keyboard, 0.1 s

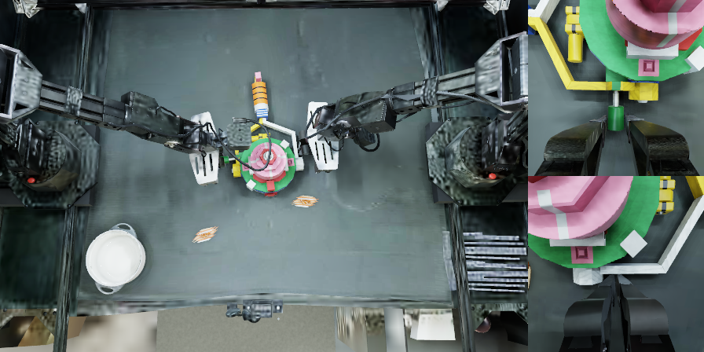R 90 967 296, -25 97 -3, -10 1 100, 0. L -98 966 275, 34 94 2, 13 -2 -99, 15. Camera 990, 0 97 24, 100 0 0

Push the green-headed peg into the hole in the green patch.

L> d2 x15
